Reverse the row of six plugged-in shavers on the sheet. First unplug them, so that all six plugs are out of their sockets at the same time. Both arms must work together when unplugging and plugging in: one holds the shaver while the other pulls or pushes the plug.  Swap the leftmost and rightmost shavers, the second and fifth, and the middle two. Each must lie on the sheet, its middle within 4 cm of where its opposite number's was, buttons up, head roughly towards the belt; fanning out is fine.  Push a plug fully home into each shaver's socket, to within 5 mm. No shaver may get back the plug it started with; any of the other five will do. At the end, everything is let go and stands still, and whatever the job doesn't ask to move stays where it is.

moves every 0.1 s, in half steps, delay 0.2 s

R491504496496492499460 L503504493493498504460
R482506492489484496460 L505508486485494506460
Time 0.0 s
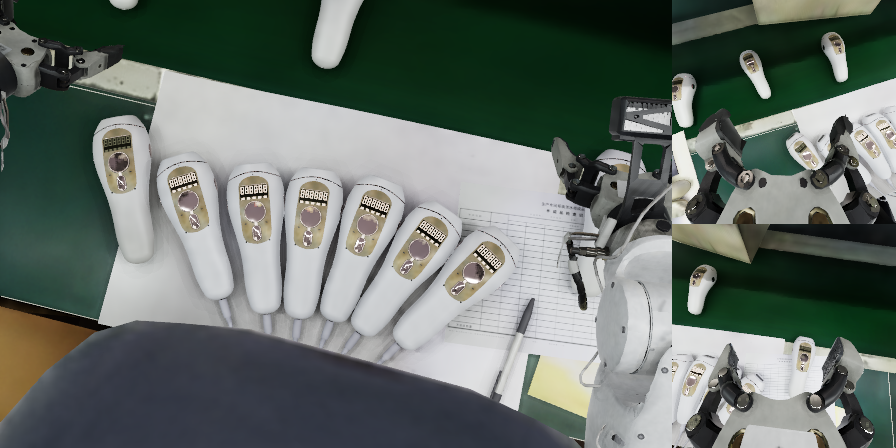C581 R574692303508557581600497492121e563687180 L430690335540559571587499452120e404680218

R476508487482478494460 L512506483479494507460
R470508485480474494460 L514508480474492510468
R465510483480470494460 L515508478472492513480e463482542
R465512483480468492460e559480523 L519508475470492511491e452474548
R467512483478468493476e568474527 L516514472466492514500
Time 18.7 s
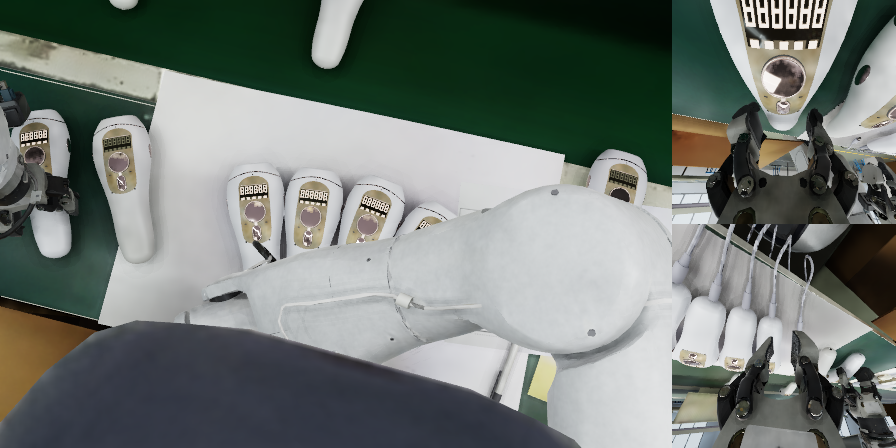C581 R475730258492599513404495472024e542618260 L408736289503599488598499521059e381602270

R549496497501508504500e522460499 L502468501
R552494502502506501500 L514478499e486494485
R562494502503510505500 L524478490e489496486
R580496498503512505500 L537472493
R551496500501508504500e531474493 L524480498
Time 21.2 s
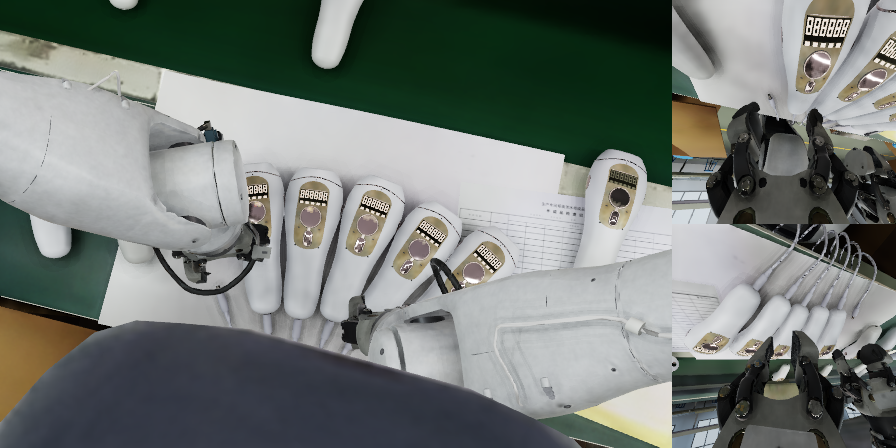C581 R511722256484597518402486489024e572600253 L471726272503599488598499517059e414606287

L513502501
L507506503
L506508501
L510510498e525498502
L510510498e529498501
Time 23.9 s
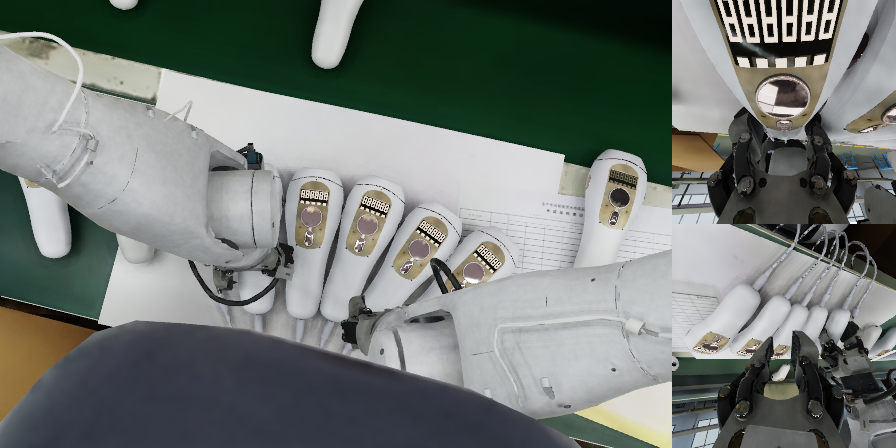C581 R511722256484597518402486489024e571601254 L475741271502599488600498504055e428613289

L495488503
R478504503498500499500 L497482513494496501490
R454506505497500495500 L501476522492490500490
R431508504496496493500 L504478534492486500490
R423508504494494493500 L506482534489486498490
R431508504495494495500 L505486532491488498490
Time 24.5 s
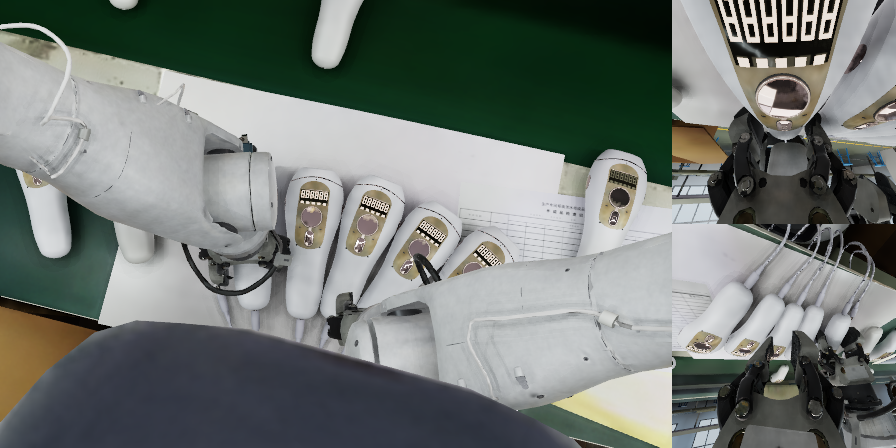C581 R502723257489598516401491489024e563603256 L474737274502598481599500511055e427611289

R431508504495496495500 L502490526494490499490
R431510502494496493500e414504510 L503490522496492499490
R431508504496496493500e413500504 L505492519496492499490
R458504506499496494500 L503494514
R466506506499498496500 L504496507
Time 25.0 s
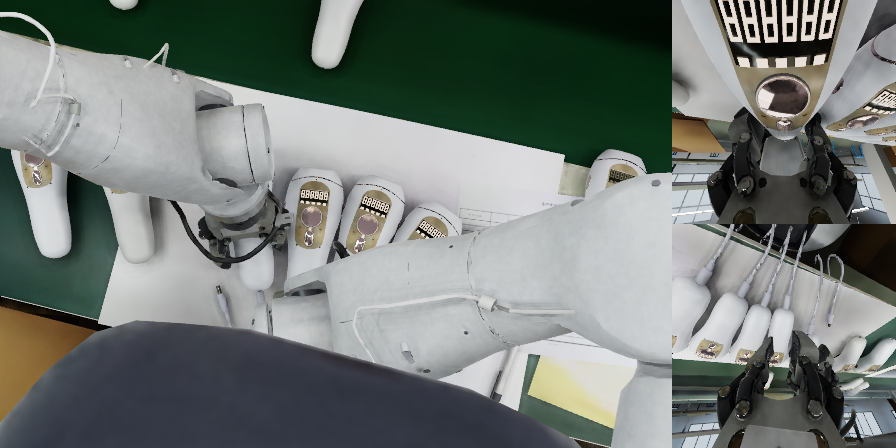C581 R486725258495599512401496486024e548606259 L474736279504597475598501518055e425610288

R469510501497498497500 L502496501
R465510498 L502496501
R471510499498498499500 L502496501
R477508497 L503498503
R481506498498498499500 L502498501e510492500
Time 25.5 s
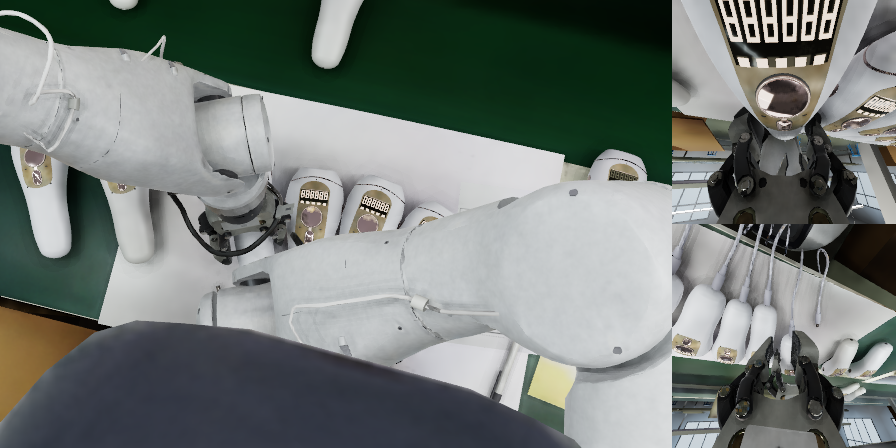C581 R480726259497599510401499486024e539608259 L474735279504597475598500519055e425610288

R487508497 Le510492500
R487512499
R489514498500498498500
R491514498
R493510497
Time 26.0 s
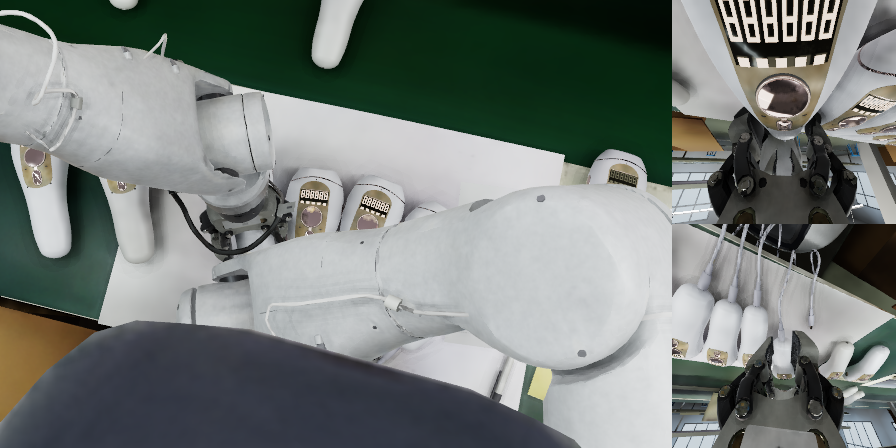C581 R477728260498600510401499485024e536610259 L475735280505597475598500519055e426609288

R497506497
R499504496
R499502496
R500502498
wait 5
R504508501502496500500
R509516502502492501500
R508522500502492500500
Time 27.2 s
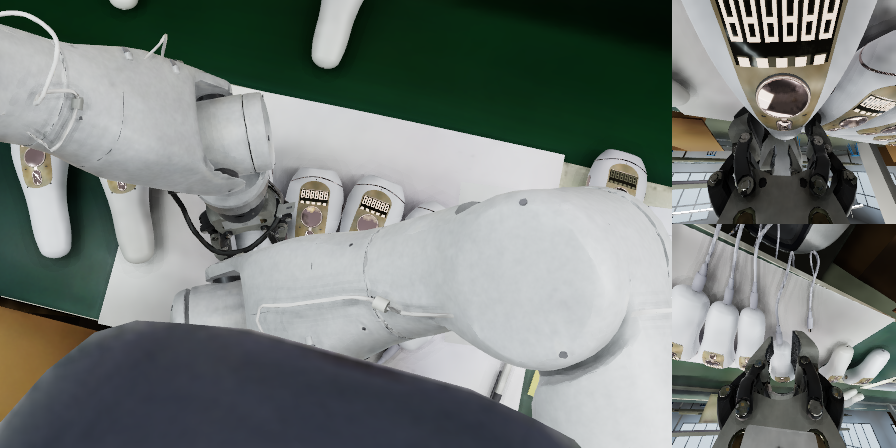C581 R477730260498599511402500482024e534611259 L475735280505597475598500519055e426609288

R508524498502494500500
R504520499
R504516499e509522502
R500508502502500500476e509518502
R498502500500502500476
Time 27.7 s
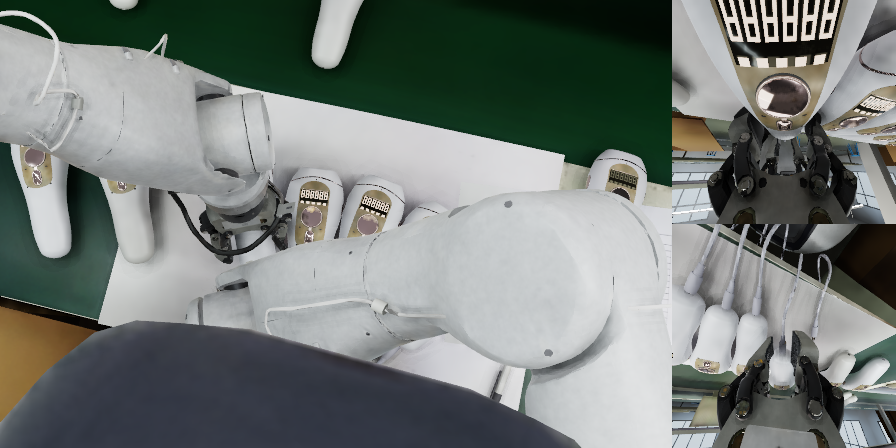C581 R478735260498599512402500478019e534614259 L475735280505597475598500519055e426609288

R497498503500500502487
R499498502500500502492
R499498502500500500492
R499498504500500500492
hold
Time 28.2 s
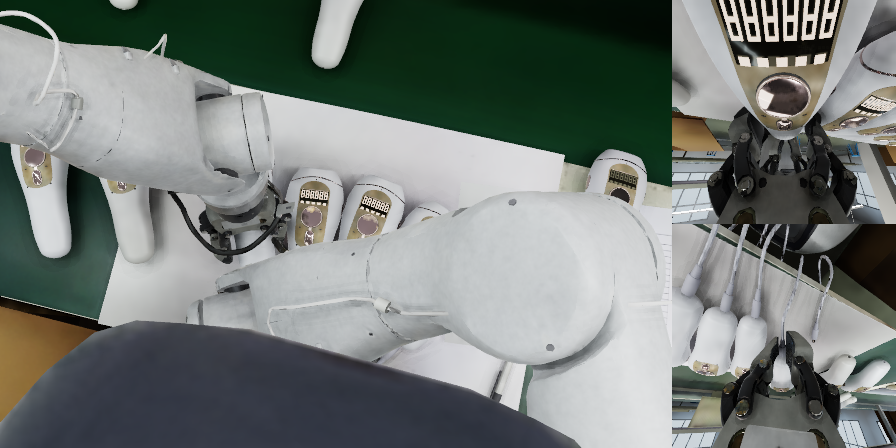C581 R478735259498599511402500478009e535615259 L474735280504597475598500519055e426609288

hold
R501500496
R502500489
R503500485
R504500481
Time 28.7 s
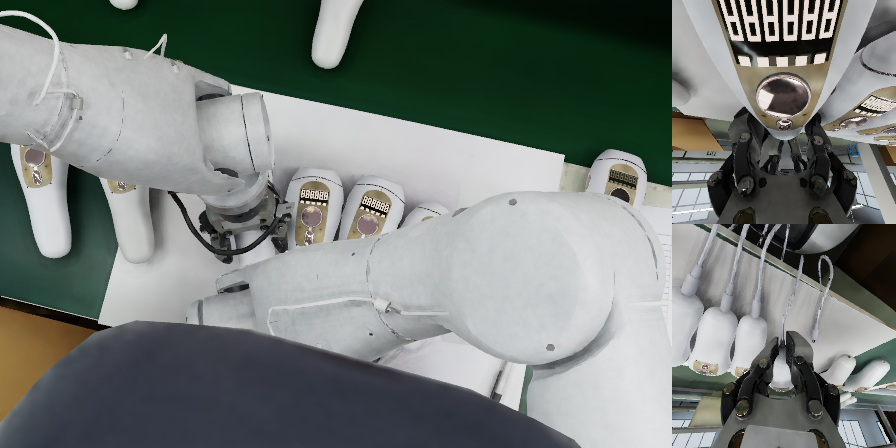C581 R478735259497599512402500478009e535615259 L475735279504597475598500519055e426609288

R502500483
R503502479
R504502474 L499500504
R504502474 L499500504
R503504479 L499500504
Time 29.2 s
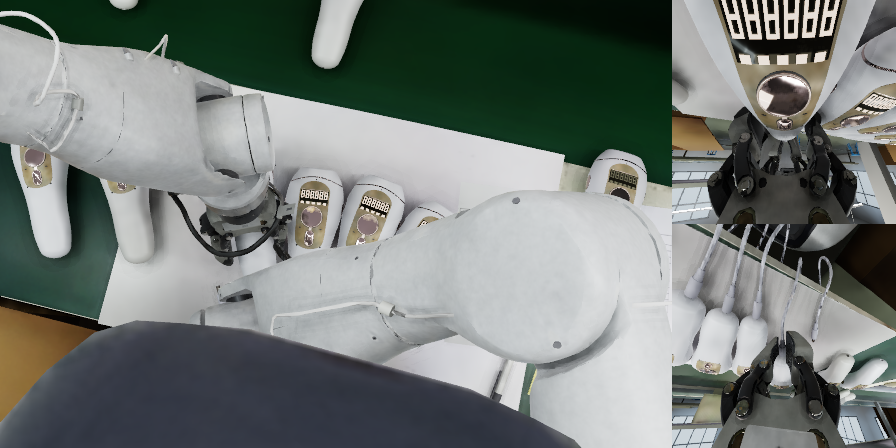C581 R478735258497599514402500478009e535615259 L475735279505597474598500519055e426609288

R501502487
R501502496
R501502496
R501502496
R501502496
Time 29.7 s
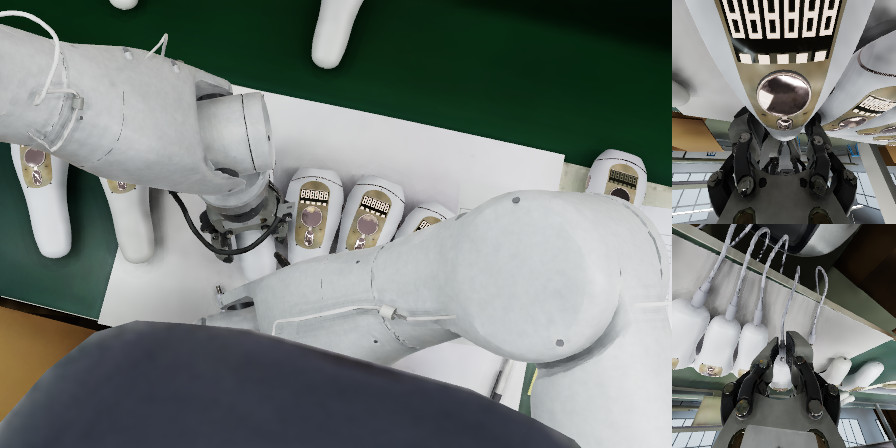C581 R479735255497599512402500478009e535617259 L475735280505597475598500519055e426609288

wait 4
R499512496496506499492 L486502501502500501490
R498526492491510498492 L474506504504500501490
R496534493489512498492 L461508507508500500490
R496538491489512498492 L453508509511500502490
R497530495494506499492 L448510508509502502490
R497520497 L448510508509502502490
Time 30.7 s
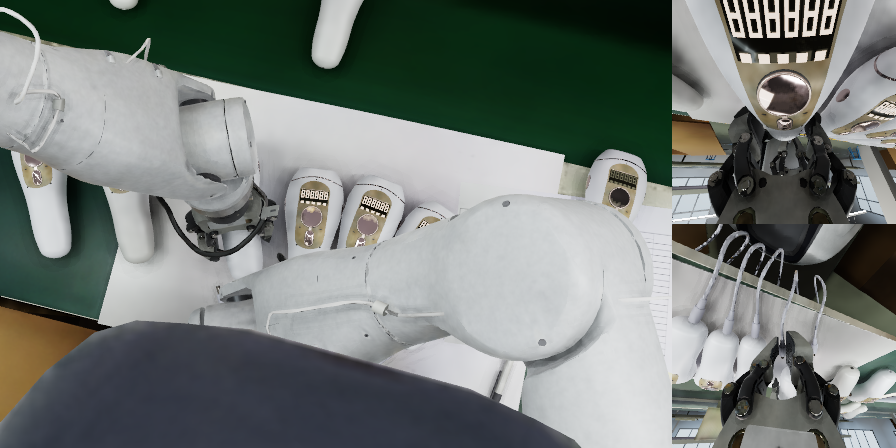C581 R478742254500600504401500487009e535621259 L466737281504598481598500519055e421608288

R499508502500500500516e506516501 L449510510511500502490e458502495
R498502500500500500516e510514500 L453510509509500502490e457504494
R498500500500502502513 L466512502504500501490
L477516499504500499490
R501482504 L489516498
